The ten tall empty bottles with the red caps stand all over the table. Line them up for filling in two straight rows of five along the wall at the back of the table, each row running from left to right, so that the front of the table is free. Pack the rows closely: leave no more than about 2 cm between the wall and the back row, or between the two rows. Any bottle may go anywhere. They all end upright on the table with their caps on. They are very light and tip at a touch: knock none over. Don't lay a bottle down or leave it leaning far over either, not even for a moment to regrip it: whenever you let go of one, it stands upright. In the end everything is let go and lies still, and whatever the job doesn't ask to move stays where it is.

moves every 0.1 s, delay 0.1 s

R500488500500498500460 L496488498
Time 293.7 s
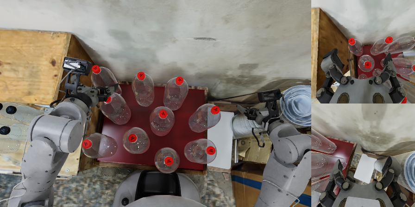C575 R602687303483561578598502520115e591677185 L456649312516559579598500480121e405657213

R500476500500496500460 L492477495500502500500
R502466501500495499460 L487468494501503500500e476476507
R502464501500495498473 L484468493500503500500e470471504
R503462502501495498484e538484508 L478471491501503502500
R503463502501495499494e544480505 L476475488501503501500
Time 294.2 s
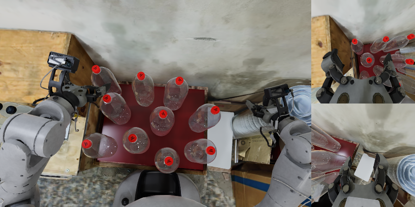C575 R602671303476561576596503528063e600673190 L449636307521560577597500474121e398651212

R501466500500494497500 L473484485500504500500e481485478
R498466499499493497500 L470489484499505500500e480485471
R488469498500490498500e533477506 L467495483499504502500
R480474496501488499500e535475500 L467498483499504501500
R475486492499486497500 L469500483499505500500e496500472
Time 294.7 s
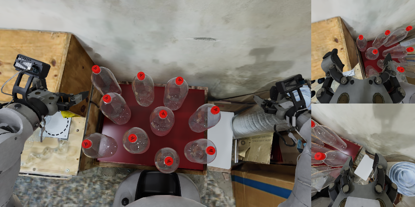C575 R597658302466561571591502542062e615665193 L437632299527561574593501464121e393647203

R471492491499485498500 L469499483499504499500e494496471
R469495491500484499500e520481498 L468501482498504500500
R468498491500484499500e524477496 L468501483499505500500
R470503489499484497500 L469500483499504500500e497495477
R469502490499485498500 L469500483499504500500e492487473
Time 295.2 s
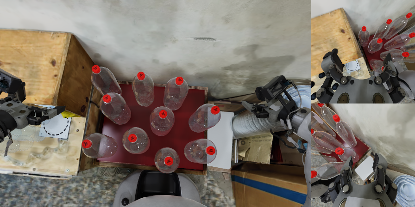C575 R581656297448563558575501566062e624656193 L423631290536562570589500455121e393647192

R468500491500485499500e516480505 L468501482499505501500
R468500491500485499500e519475506 L468501482498505500500
R484502493499492497500 L481500490e492483480
R486501495499493498500 L483501492499501501500e494485483
R481500494500491499500e508486507 L482502489499503501500
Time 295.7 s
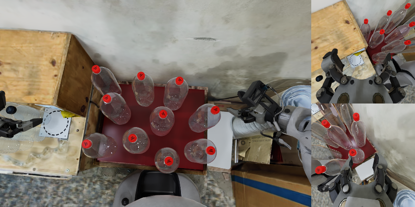C575 R568656293438564546560500580062e630649196 L411631283541563566585500447121e390641181

R480500495500492499500e509485507 L480501489499503500500
R490500497500495499500 L489500494e496487488
R491499497500496500500 L495500498e495485487
R490500497500496500500 L499501499
R490501497500496500500e504492504
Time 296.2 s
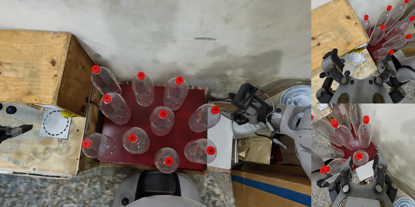C575 R561656291435564540552500586062e632646199 L406632280542564564584500445121e388636176

R491500497500496500500e505490503 Le496487491
R494501498500497499500 Le496484489
R494500499500498499500 L499502498
R494500498500497500500
R493500498
